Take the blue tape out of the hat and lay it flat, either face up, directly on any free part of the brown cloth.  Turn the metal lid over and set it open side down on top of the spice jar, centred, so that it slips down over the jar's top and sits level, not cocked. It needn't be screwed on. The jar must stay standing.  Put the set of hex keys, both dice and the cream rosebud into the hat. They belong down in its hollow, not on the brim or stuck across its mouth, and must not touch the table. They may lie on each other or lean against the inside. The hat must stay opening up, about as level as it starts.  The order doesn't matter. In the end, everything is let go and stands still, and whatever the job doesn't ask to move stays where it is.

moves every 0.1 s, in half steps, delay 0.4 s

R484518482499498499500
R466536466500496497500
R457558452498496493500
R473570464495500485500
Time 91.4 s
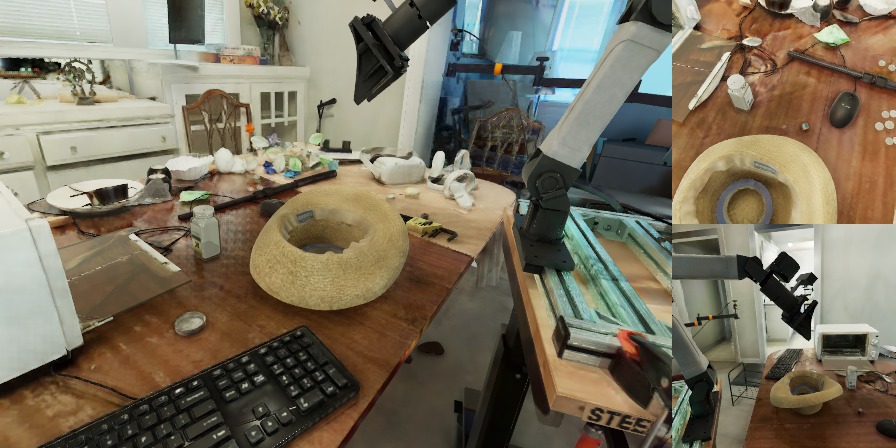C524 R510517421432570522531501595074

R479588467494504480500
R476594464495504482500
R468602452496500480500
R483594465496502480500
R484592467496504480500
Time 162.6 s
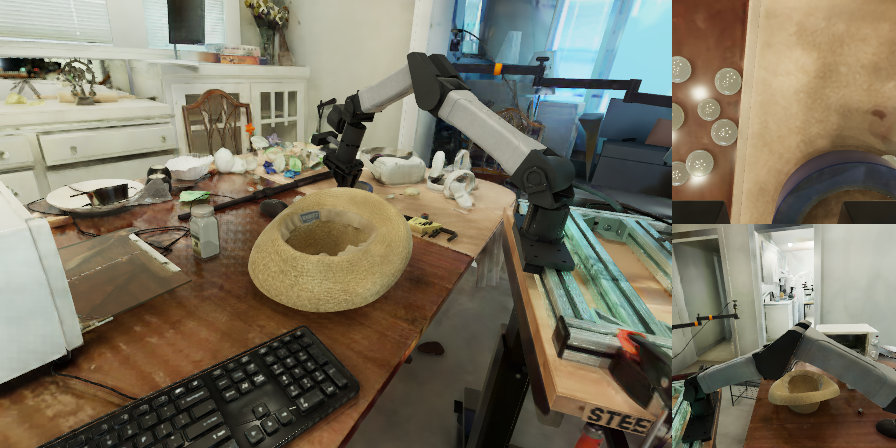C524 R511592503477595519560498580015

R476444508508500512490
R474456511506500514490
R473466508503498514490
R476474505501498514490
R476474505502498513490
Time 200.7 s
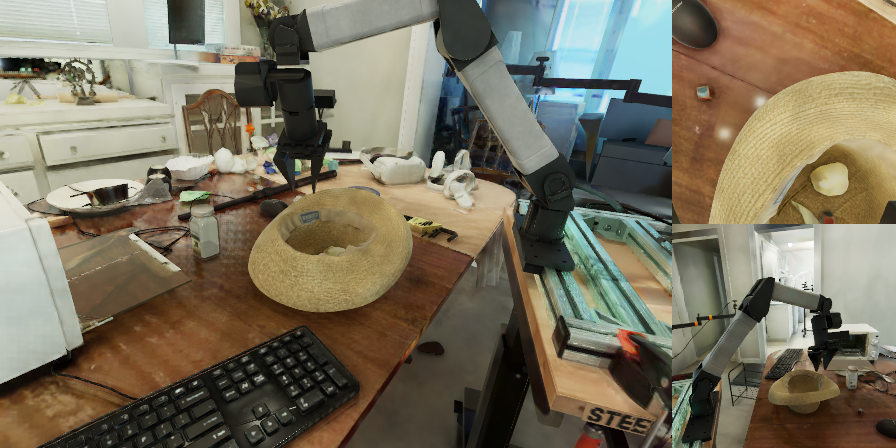C524 R485558417511592538599495484038

R469524575507466495500
R476526559505470494500
R484540559504468493500
R478550562503466497500
R488544543501474496500
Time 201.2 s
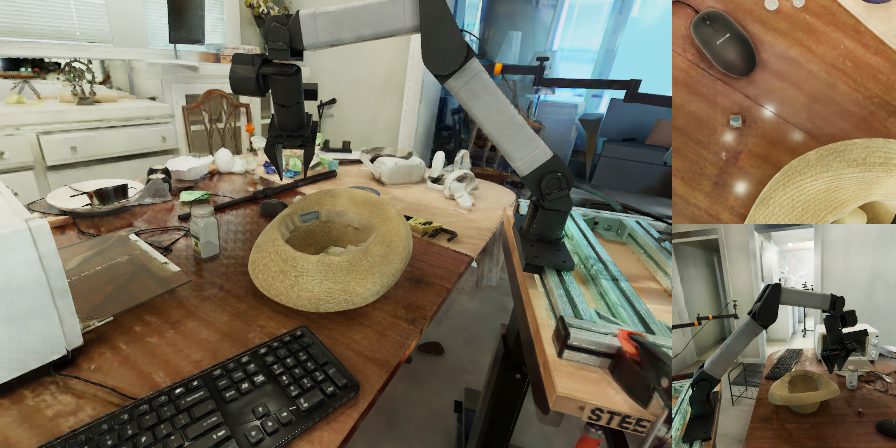C524 R479557430505591540600495498046

R503562530498476490500
R501574520497476492500
R503582514495476490500
R513584509494482486500
R514580505494486486500
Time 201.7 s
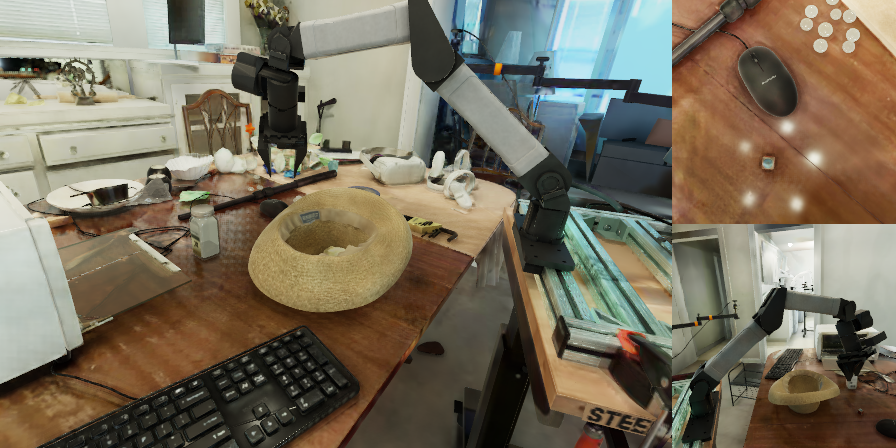C524 R472560442494590543599501512048

R514574499494490486500
R515568495495492487500
R513562495495492487500
R514560497495494487500
R513558498497494489500
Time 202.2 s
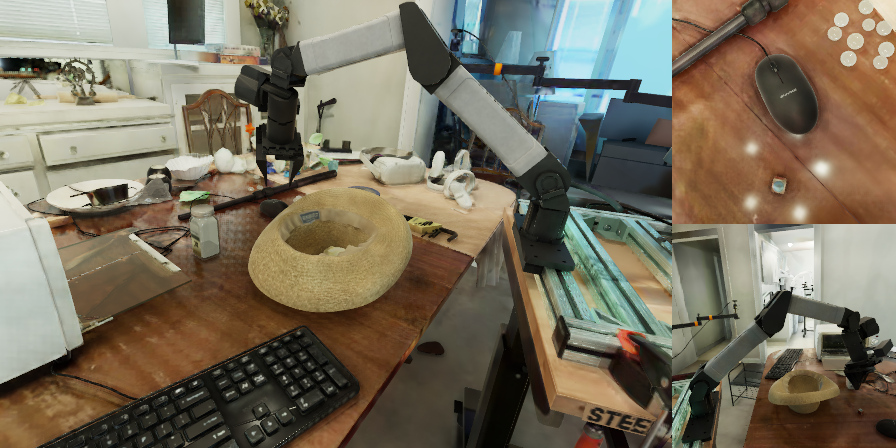C524 R469568448487589543598504521048

R508554500497496492500
R510548498497496492500
R514548497497496489500
R515546495497496489500
R514540497498496490500
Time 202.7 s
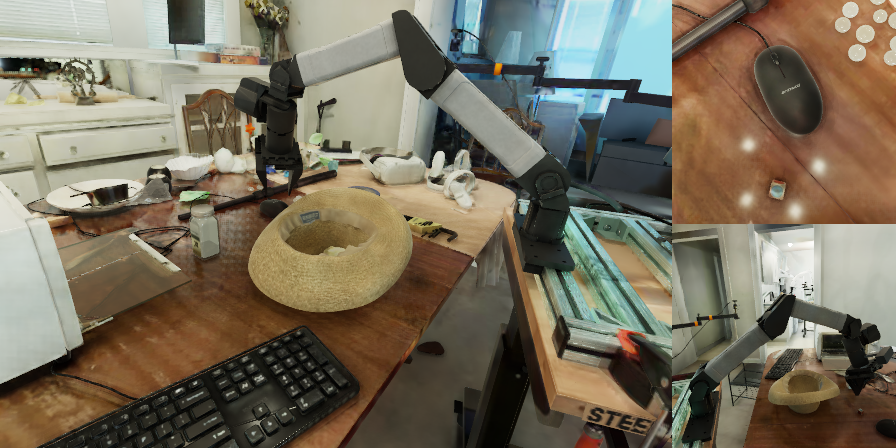C524 R469573448487590542597503524048

R513534495497496492500
R513534495497496492500
R513534495497496492500
R513532495498498493500
R513526495498498493500
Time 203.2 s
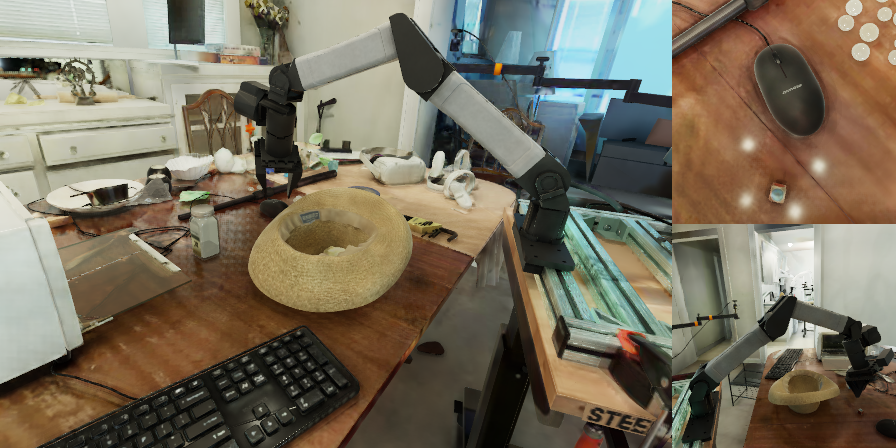C524 R468574448487590541597503524048

R508514497
R503504500
hold
hold
hold
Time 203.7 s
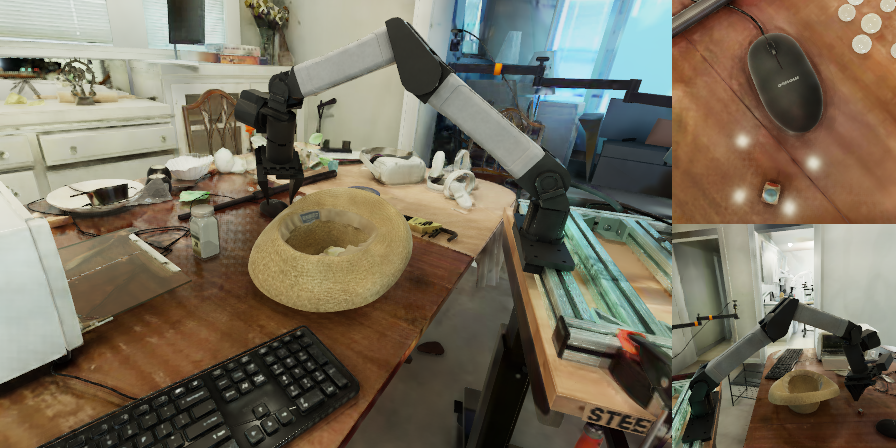C524 R470578448489591540597500525048

R494522503
R490544507
R490544507
R490544507
R482530511
R476524511503502506500
R476508511503502508500
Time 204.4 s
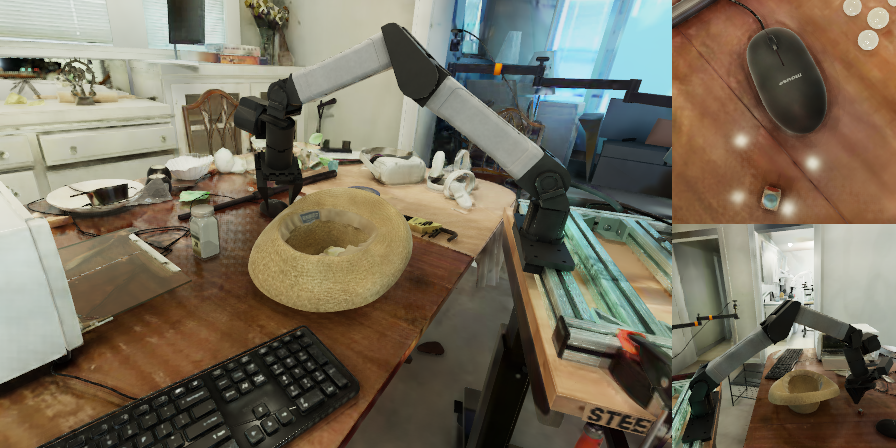C524 R469581448490591540597500526048

R474500511503502508500
R471496511505502510500
R474502511503502508500
R476504511503502508500
R474502511503502508500
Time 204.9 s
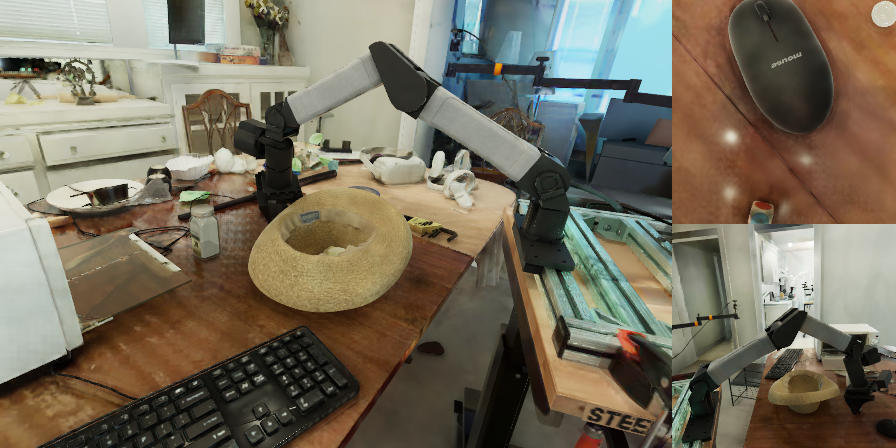C524 R471592448494592539597496526048

R474500511503502508500
R474498511503502508500
R475494510503502508500
R478494509503502508500
R479494508503502508500
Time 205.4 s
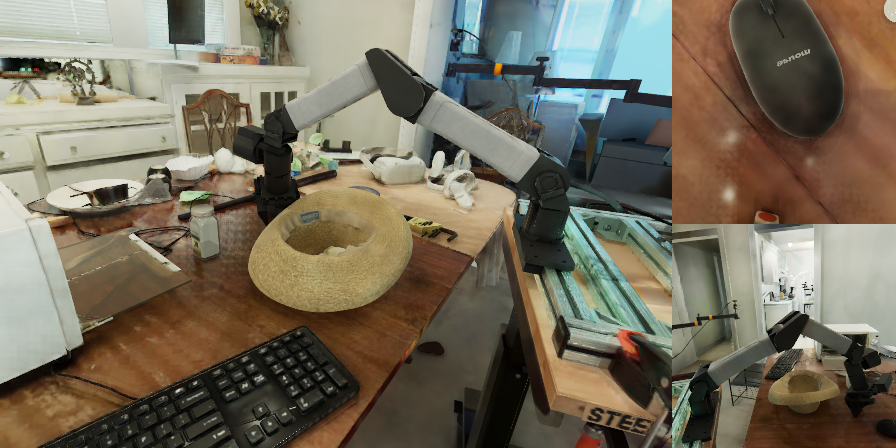C524 R470596448493592539597496526048

R481494509502502507500
R481494509502502507500
R482494508503502506500
R486494506
R490494505
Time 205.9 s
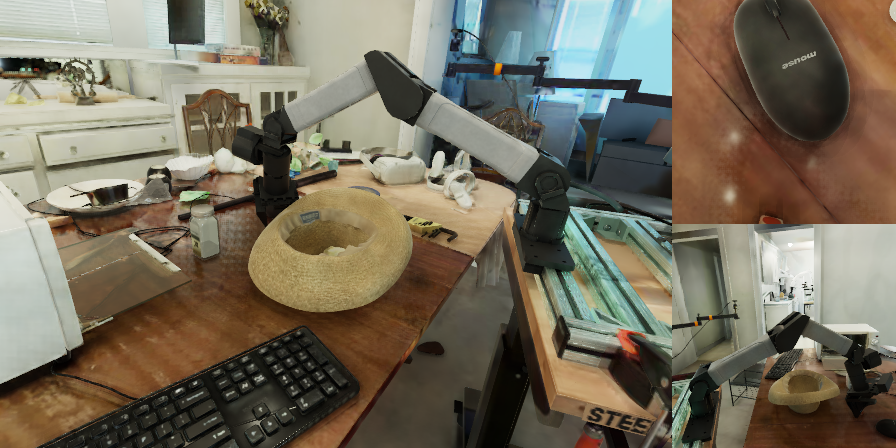C524 R469596449492592539597497526048

R494494503
R494494503
R496494502
R499494501
R501498501
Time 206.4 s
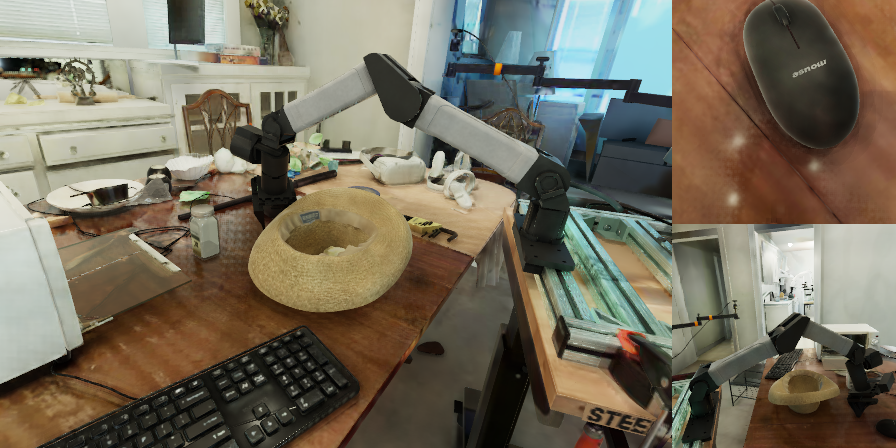C524 R467596449491591540597499526048

hold
hold
R501498501500500500460
R501498501500500500460
R500498500500500500466
R503498500500500500487
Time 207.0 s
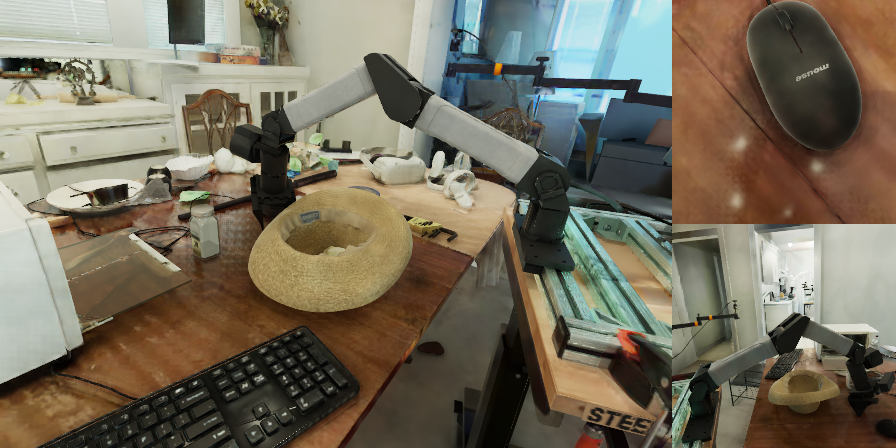C524 R466596450490591540597500525048

R501498501500500500487
R501498499500500500487
R500464497501494499490
R497428494504488498490
R489384485510476498490
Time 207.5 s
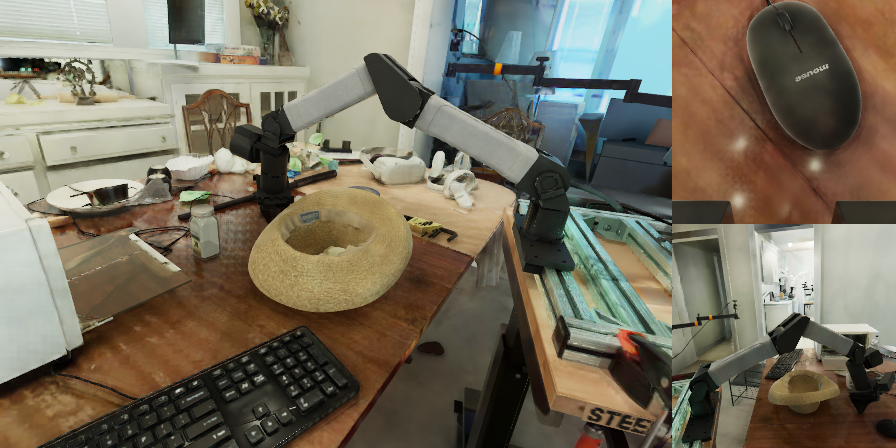C524 R466596450490591540597500525013

R472338480513464504490
R460348488515468511490
R457344476515466516490
R476358464513464512490
R501370449512462508490
R519380436510462507490
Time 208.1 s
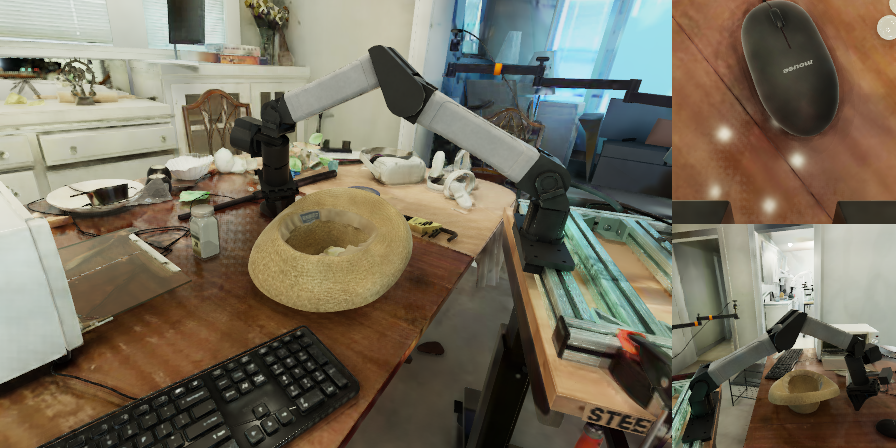C524 R469588448493591540594493533013

R534394422509464508490
R543406415507466510490
R550426413506470508490
R552442417503472508490
R544458432502478507490
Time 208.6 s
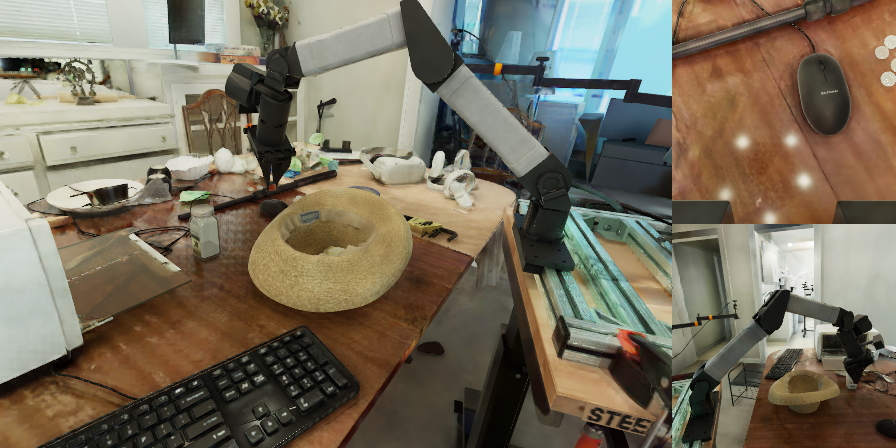C524 R466565441477587544586497550013

R550474431500478506490
R551482427500476506490
R545486433499478504490
R543494433499478504490
R544506432499476507490
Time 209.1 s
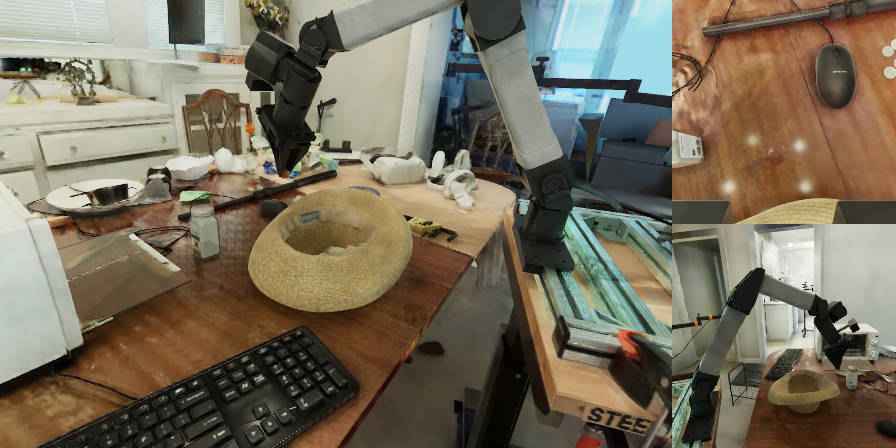C524 R475554427466584543578500562013

R539508443499480504490
R537520445497478503490
R533532446497478506490
R536550443497476503490
R533564443499474501490
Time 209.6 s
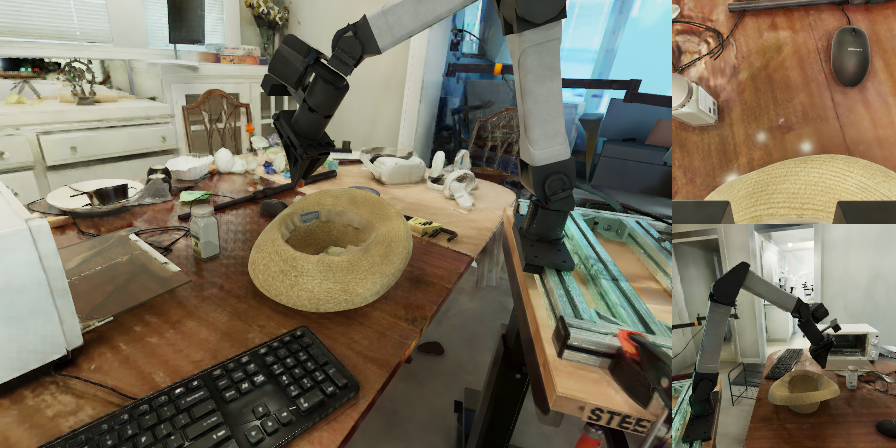C524 R483556417459582540572502569013

R528554455497476500490
R524560465499478499490
R517568470497478500490
R517578470497478497490
R527582471497478489490
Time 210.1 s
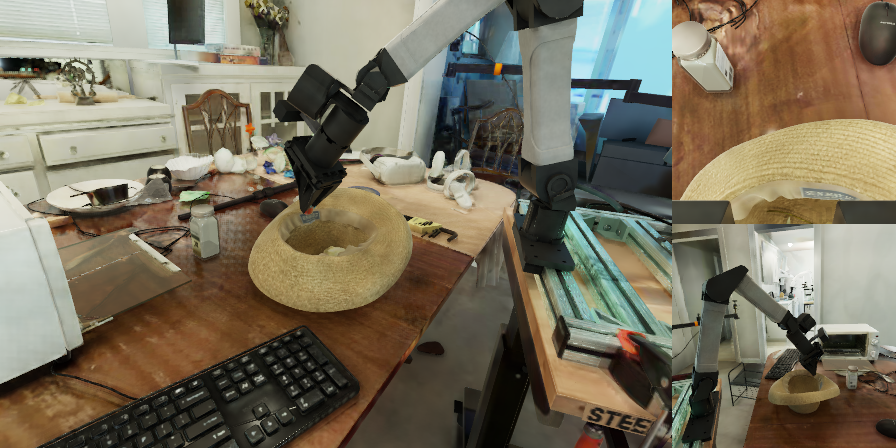C524 R488566408451580535564505577013

R527574473498480487490
R517558475497482492490
R515550478495484493490
R516544480497484492490
R518540481497486492490
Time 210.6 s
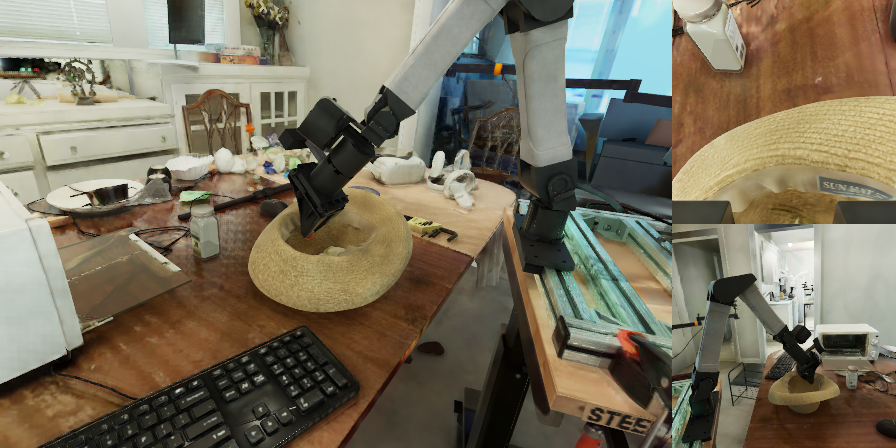C524 R488578405445577531557508582013

R518536484498486493490
R518536484497488494490
R519536485497488492490
R519536485497488492490
R518530484498488493490
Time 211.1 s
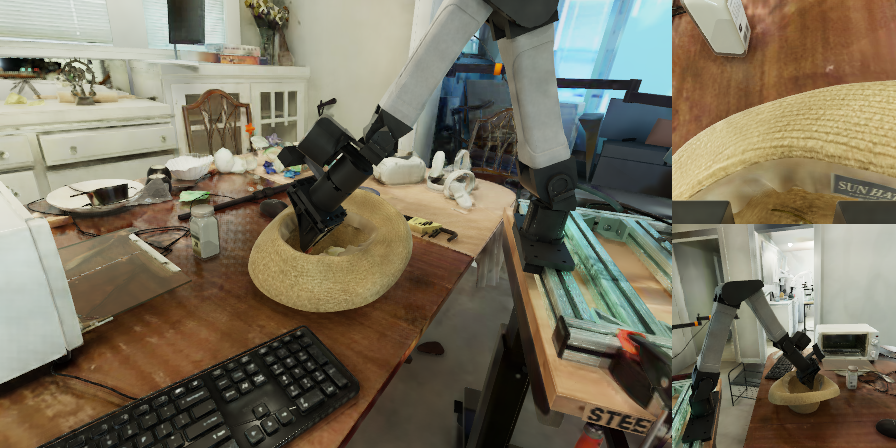C524 R488584404443577529554508584013

R518522484497490494490
R518520487498490493490
R518518487498492493490
R516516488498492493490
R516516488497492494490
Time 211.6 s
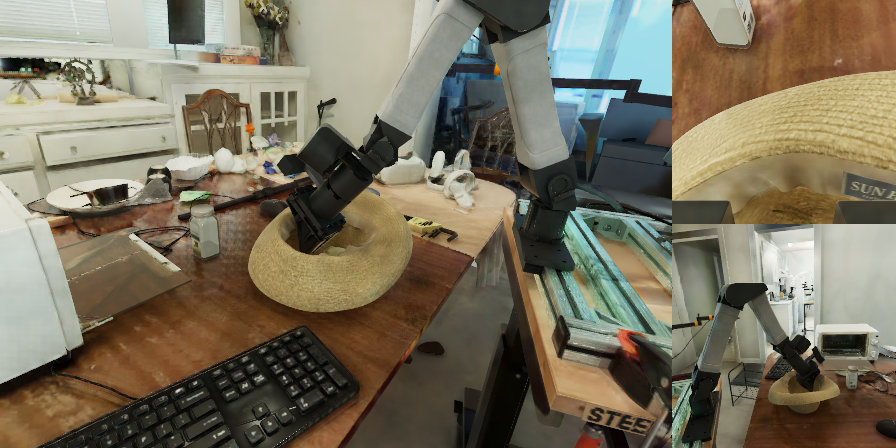C524 R488587404443577527552508585013

R515514489497494494490
R510510493498494496490
R503504494
hold
hold
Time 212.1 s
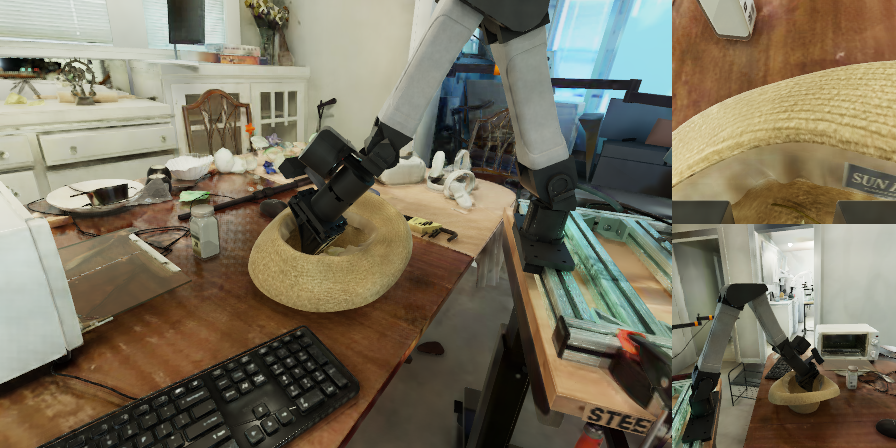C524 R489588403443578526550508586013

hold
R501500499500500500516
R500500500500502500516
R500500500500502500515
hold
hold
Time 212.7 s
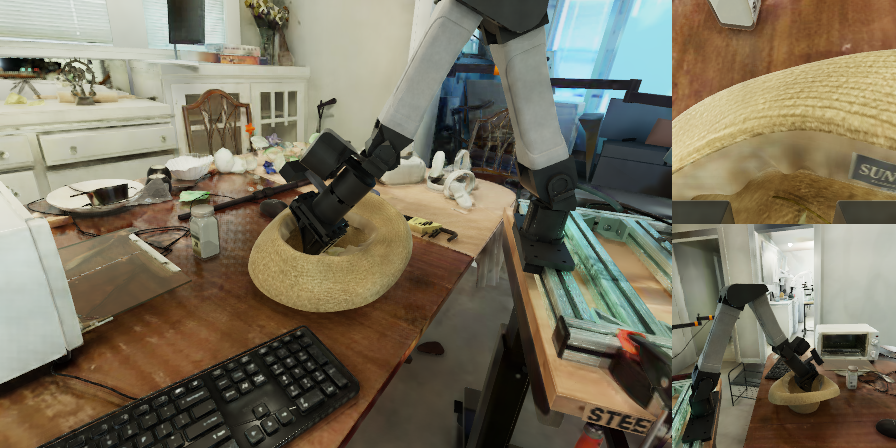C524 R490589402444579524548508587013

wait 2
R501484501
R504466501
R513430507
R512388514503502508500
R521358525506504514500
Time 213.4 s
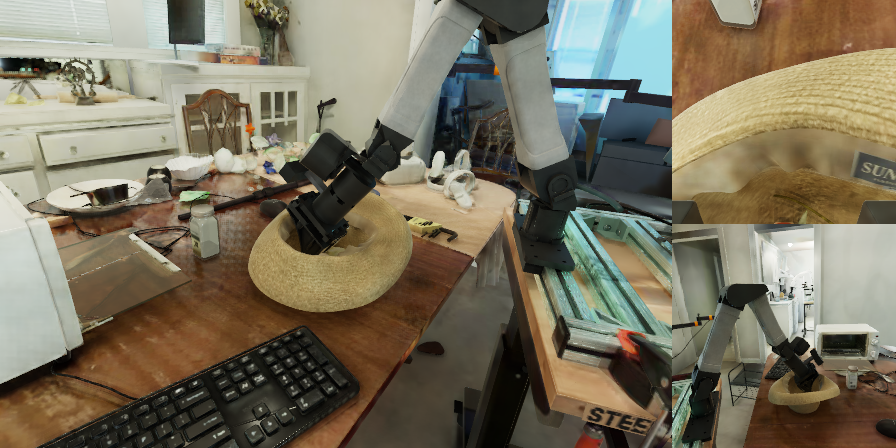C524 R490589402444579524548508587028

R532352533508504515500
R556366549509506508500
R566378558510506501500
R572394564508506497510
R571402565507506493510
